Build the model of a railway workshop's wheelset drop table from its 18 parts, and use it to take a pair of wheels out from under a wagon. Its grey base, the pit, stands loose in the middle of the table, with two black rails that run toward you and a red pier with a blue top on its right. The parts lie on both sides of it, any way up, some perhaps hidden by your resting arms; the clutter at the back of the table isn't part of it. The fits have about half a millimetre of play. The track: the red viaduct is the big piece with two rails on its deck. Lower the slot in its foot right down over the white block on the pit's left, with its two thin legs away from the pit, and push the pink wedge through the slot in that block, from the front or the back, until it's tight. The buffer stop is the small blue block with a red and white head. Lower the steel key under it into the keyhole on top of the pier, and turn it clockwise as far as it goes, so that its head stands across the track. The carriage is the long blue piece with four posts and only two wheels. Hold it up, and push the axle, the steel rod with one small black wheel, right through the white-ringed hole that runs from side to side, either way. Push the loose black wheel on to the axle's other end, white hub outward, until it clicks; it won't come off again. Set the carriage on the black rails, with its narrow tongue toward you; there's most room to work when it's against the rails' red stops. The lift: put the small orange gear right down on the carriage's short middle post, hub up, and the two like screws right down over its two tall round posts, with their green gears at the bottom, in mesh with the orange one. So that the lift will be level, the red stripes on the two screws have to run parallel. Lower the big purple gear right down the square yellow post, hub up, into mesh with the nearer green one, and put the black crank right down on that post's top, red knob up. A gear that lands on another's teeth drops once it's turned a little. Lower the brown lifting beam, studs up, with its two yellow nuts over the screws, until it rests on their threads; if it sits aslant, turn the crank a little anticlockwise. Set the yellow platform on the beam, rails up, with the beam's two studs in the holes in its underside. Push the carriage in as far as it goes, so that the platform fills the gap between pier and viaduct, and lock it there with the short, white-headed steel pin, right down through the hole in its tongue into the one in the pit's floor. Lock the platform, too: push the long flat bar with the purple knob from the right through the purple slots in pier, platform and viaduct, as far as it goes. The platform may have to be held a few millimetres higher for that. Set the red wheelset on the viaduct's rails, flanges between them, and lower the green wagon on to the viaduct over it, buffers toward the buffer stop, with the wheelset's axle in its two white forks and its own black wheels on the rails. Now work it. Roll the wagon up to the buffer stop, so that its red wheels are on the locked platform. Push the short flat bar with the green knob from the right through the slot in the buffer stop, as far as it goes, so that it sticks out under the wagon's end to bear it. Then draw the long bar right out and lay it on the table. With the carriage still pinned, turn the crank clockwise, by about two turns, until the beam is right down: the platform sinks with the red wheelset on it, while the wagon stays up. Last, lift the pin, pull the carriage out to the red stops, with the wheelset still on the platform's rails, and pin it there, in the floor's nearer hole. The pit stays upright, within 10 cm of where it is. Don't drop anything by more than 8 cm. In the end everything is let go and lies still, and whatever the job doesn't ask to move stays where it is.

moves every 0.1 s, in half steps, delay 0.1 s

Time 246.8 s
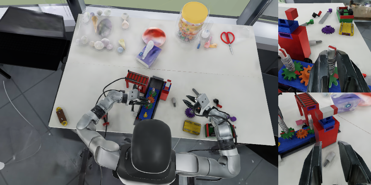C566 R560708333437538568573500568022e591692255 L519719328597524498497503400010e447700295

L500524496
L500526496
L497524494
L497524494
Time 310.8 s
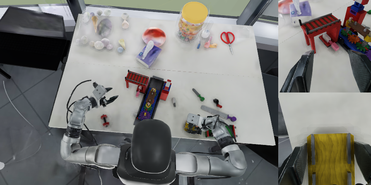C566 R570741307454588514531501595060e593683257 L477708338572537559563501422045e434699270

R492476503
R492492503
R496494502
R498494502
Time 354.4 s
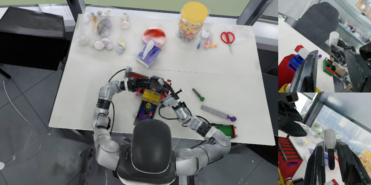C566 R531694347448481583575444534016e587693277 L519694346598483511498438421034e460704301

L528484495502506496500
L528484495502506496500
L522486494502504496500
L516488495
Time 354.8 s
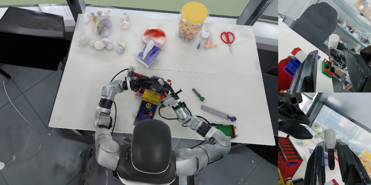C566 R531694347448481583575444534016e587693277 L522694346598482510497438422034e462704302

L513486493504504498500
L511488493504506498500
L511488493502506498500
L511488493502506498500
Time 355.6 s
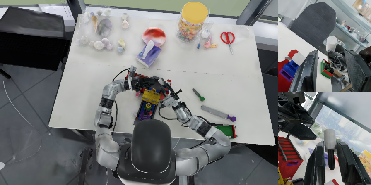C566 R531694347448481583575444534016e587693277 L523692345598481508495438421034e463704303

hold
L496500502
hold
hold
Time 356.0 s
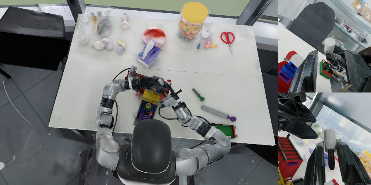C566 R531694347448481583575444534016e587693277 L524692345598481508494439421034e464704303

hold
hold
L514500499502500500500
L524500498
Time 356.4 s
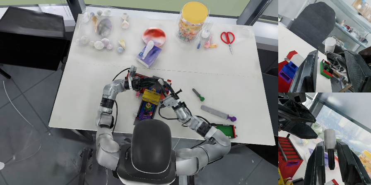C566 R531694347448481583575444534016e587693277 L524692345598481508494439421034e464704303

L520498500
L518496500502498500500
L520496502
L522494500
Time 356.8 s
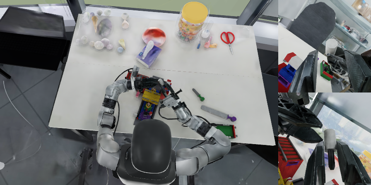C566 R531694347448481583575444534016e587693277 L527692345598480508494439421034e466705303

L518496502
L514498501
L514498501
L516498503
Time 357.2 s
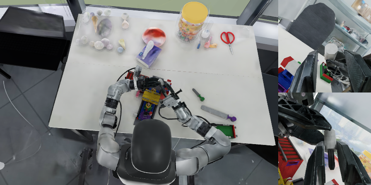C566 R531694347448481583575444534016e587693277 L530691345598480508494440421034e468705303

L514498501
L508502501
L504502502
L504502500
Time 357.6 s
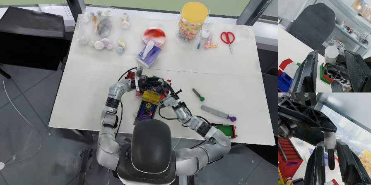C566 R531694347448481583575444534016e587693277 L531691345598480508494440420034e469705304

L504502500
L506502499
L504500500
hold
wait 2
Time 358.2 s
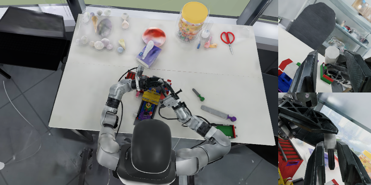C566 R531694347448481583575444534016e587693277 L532691345598480508495440420034e469705304

L500500500500500500472
L500500500500500500472
L500500500500500500485
L500500500500500500491
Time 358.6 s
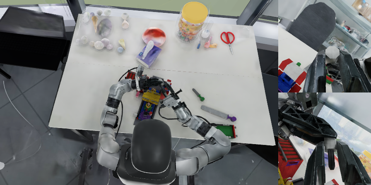C566 R531694347448481583575444534016e587693277 L532691345598480508495440420015e469705304

L500500500500500500491
L500500500500500500492
hold
hold
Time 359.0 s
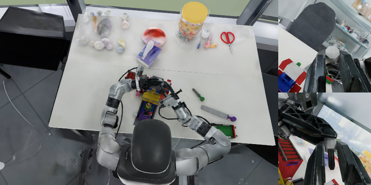C566 R531694347448481583575444534016e587693277 L532691345598480508495440420015e469705304

R500500500500500500514
R500500500500500500513
R504500496500500500509
R505502489
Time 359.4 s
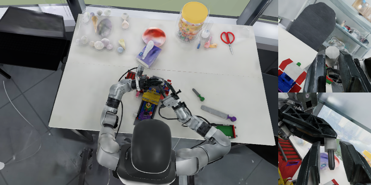C566 R531694347448481583575444534027e587693277 L532691345598481508495440420015e469705304

R512504479
R516508472
R512506479
R508504481
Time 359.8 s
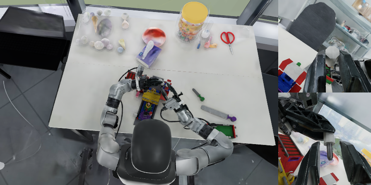C566 R533695344448481583575444534027e589692274 L532691345598481508495440420015e469705304

R510504481
R512506479
R510504481
R508504483
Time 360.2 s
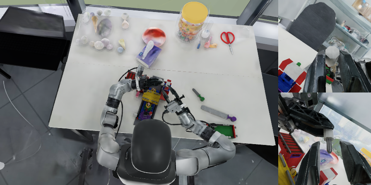C566 R535696341448480583575444534027e590691271 L532691345598481508495440420015e469705304

R508504483
R508504483
R507504487
R503504494
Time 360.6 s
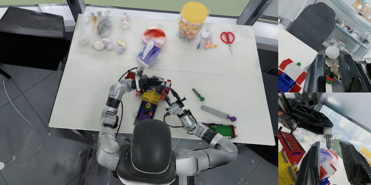C566 R536696339448480583575444534027e591690269 L532691345598481508495440420015e469705304

R502504496
R502504498
R502504498
R502504498
R502504498
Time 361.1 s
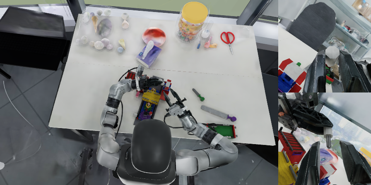C566 R537696338448480583575444534027e591689269 L532691345598481508495440420015e469705304

hold
hold
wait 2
R506498497492498501500
R512494495484498501500
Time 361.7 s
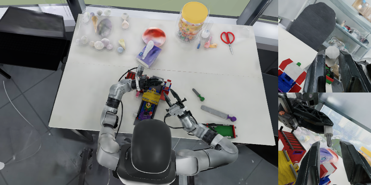C566 R537696338448481583575444534027e591688268 L532691345598481508495440420015e469705304

R521492492470496505500
R525492490463494509500
R529496489459494512500
R529500491459494514500
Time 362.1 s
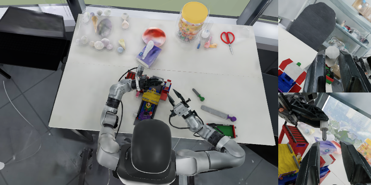C566 R541696336446495584574450545027e593680265 L532691345598481508495440420015e469705304

R533508493457494514500
R536514495457494514500
R542520496459494512500
R546526498459496512500
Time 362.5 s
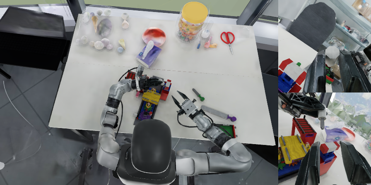C566 R546697334442513580574468559027e592671261 L532691345598481508495440420015e469705304

R546530500461498510500
R544532500465500507500
R538528502472500507500
R534524503478500506500
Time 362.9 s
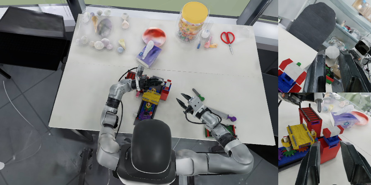C566 R552702332438527573573486567027e592668259 L532691345598481508495440420015e469705304

R528518503482500504500
R524516502486502503500
R520514504488502503500
R518512504488502503500
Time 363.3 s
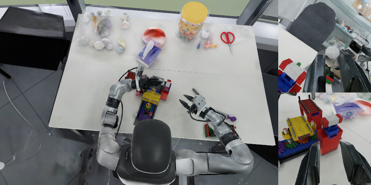C566 R556706332436534569572494569027e592668259 L532691345598481508495440420015e469705304

R520514504488502503500
R520512504490502503500
R516506505494502503500
R512502505
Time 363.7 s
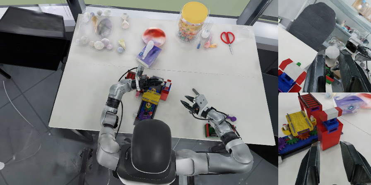C566 R558708332436537567572499570027e592669260 L532691345598481508495440420015e469705304

R509498505
R507498505
R507498505
R507498505
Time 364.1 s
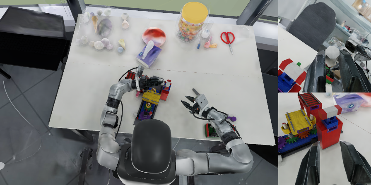C566 R558709332436538566572500570027e592669260 L532691345598481508495440420015e469705304

R504498504
hold
hold
hold
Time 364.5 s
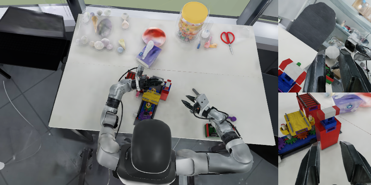C566 R559708333436537567572500569027e592669260 L532691345598481508495440420015e469705304

L493488489505502506490
L488474475511504511490
L480462456520508520490
L475462442526510524490
L470476436529510527490
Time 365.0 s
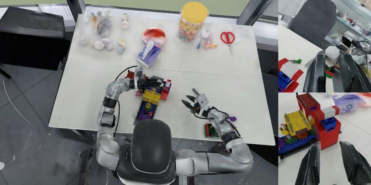C566 R559708333436537567572500569027e592669260 L529687341599490504498447415015e465703304

L472488432529512527490
L470510434527510530490
L470522436527510530490
L470540438527510530490
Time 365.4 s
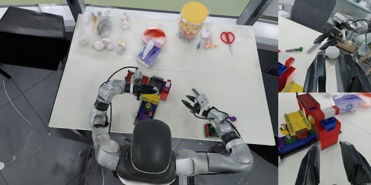C566 R559708333436537567572500569027e592669260 L524686329600508498501463407015e457701302

L471550442527510528490
L478540462518506520490
L481544468518504516490
L479556468520504518490
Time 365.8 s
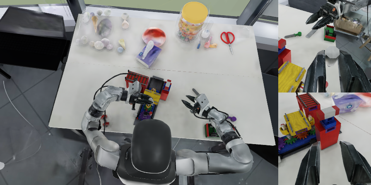C566 R559708333436537567572500569027e592669260 L520694320597523493499476403015e449701297

L477564466520504520490
L481564468522504518490
L481568470520504518490
L479574470520504518490
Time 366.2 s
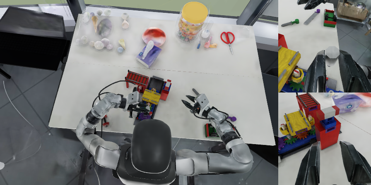C566 R559708333436537567572500569027e592669260 L516705313594535493498486401015e445703290

L480574474518504518490
L482568478515504515490
L484560483513502513490
L487550487511502511490
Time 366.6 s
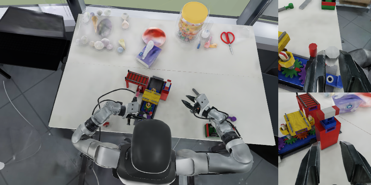C566 R559708333436537567572500569027e592669260 L513717308590544494495495400015e441704283

L489536491509500509490
L491532495507500505490
L492530497
L492530499
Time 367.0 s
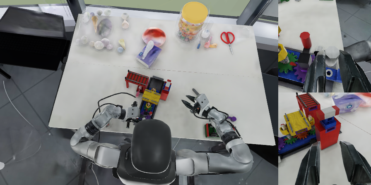C566 R559708333436537567572500569027e592669260 L512723306588547494493500400015e440705280

L492528501
L494526501500498504490
L494524499
L494526497
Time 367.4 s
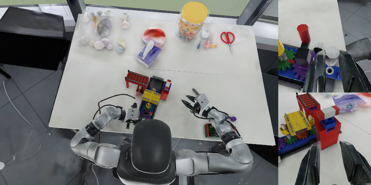C566 R559708333436537567572500569027e592669260 L512726306588548495493502400015e440706279

L494522499
L494516501
L494510501
L494508499
